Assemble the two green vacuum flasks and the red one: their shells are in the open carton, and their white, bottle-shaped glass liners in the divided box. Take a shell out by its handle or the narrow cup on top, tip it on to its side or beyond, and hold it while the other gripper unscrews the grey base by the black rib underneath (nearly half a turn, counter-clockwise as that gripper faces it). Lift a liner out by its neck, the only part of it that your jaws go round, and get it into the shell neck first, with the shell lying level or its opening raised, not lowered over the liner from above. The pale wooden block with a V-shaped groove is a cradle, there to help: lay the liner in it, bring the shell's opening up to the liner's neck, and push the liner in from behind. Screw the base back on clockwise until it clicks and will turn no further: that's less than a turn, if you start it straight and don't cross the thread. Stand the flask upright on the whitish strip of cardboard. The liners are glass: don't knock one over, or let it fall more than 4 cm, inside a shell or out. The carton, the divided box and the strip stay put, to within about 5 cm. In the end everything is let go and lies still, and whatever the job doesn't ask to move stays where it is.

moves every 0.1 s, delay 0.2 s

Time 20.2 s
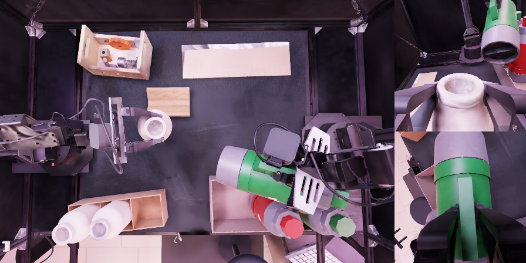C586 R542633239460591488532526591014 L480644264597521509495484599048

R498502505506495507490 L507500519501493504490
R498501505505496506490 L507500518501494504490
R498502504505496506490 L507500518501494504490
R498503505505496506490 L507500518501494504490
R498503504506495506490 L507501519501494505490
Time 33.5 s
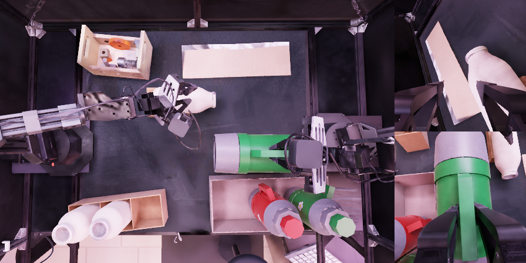C586 R541641249435576497498502600014 L497676289575561525538429559043

R493511508 L493502494506507491495
R493512508 L493503492506507492495
R492513508 L493503492506506491500
R492513509 L494504490507506491500
R491513509 L494504490507506491500
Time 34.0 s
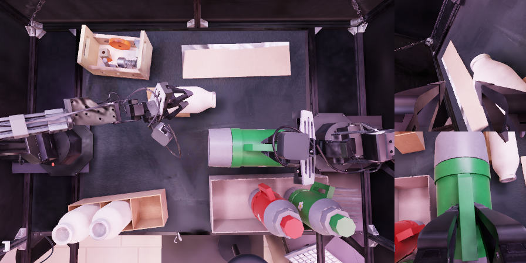C586 R537645253435576498499502600014 L495673285587545520533416543038

R492513509 L493505489506506492500
R492512508 L494505486506506492495
R492512508 L495506485507506492495
R492512508 L495505483507507491500
R495509506 L496508488503504495500
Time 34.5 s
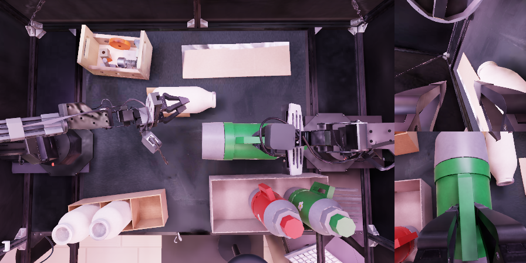C586 R533650257435576498498502600014 L493671280595529516524407526034

R496508505 L496511489503503497500
R496508504 L496513488503504497500
R496509504 L497513487504504496500
R495509505 L497512488503504497500
R496507504 L497512489502503498500
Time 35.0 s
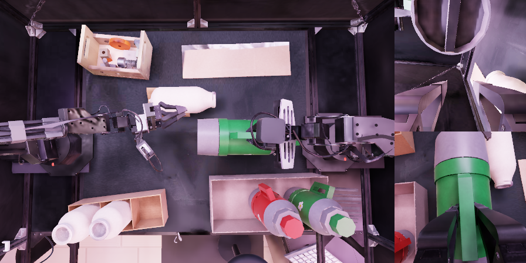C586 R530653260435576498498502600014 L492669273598515510514402514034

R497506503 L497513490502502499495
R498505503 L498513491502502499495
R498506503 L498513492501502499500
R498504502 L497513494501501499500
R499505501 L497513494501501500500
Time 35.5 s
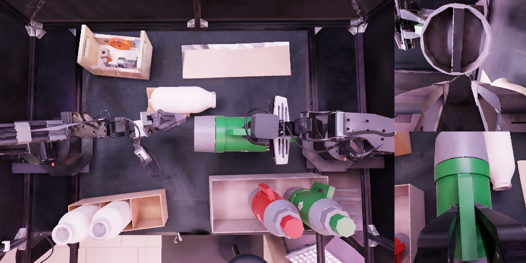C586 R528655262435576498499502600014 L492668269599508506508401507029

R499504501 L498513494500501501500
R499504501 L498514494500501501500
R500504502 L498514495
R500503501 L497514496500501501500
R500503501 L497513497
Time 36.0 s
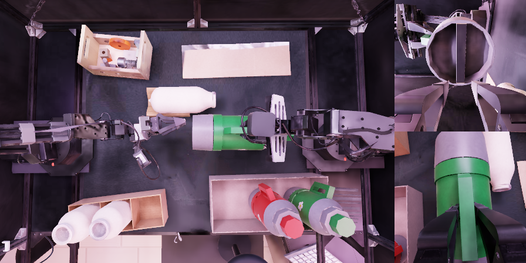C586 R527656263435576498499502600014 L491668266600505504505400503029

R500503500 L497514498499500502500
R500503500 L498514497499500502500
R500503500 L498514496500501501500
R500504500 L498513496
R500504501 L498513496500501501500
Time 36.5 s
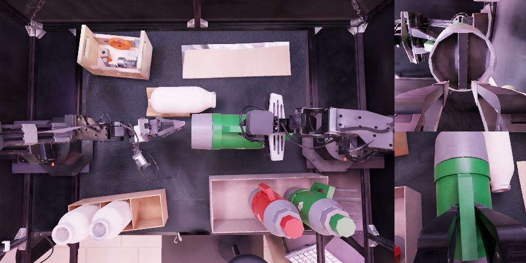C586 R527657264435576498499502600014 L491668265600502502502400501029

R500504501 L498514495
R500503501 L497514496500501502500
R500503500 L497513497500500502500
R500503499 L498513498
R501502499 L498514498
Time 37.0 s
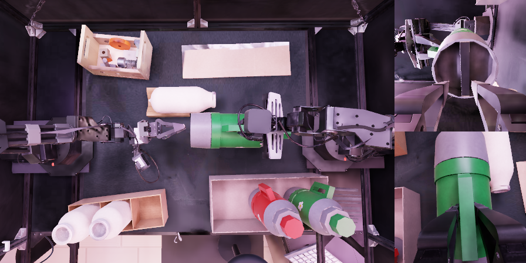C586 R526658265435576498499502600014 L491668263600500500500400498029

L498515500498500503500
R502501499 L498514501498500503500
R502501499 L497514502498499503500
L497514502498499503500
L498510502
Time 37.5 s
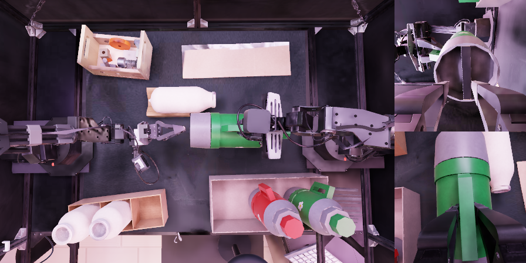C586 R526658264436576497499502600014 L491669262600500499500400498029

L499505502
L500503501
L499502501
hold
hold
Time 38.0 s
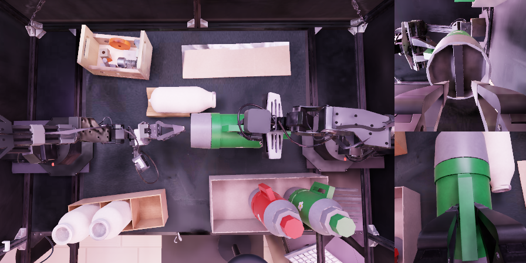C586 R526658264435576497499502600014 L491672262600502500502400499029

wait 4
L508500500
L514499500
L517498498
L516497497500501498500
L514497496
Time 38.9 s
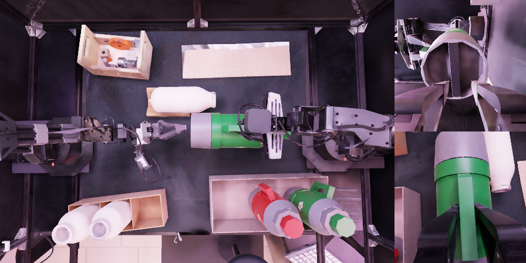C586 R526658264435576497499502600014 L493673264600503501503400500029

L513495495
L513495494
L512495494
L512493494500502498500
R498499500 L512491492500503497500
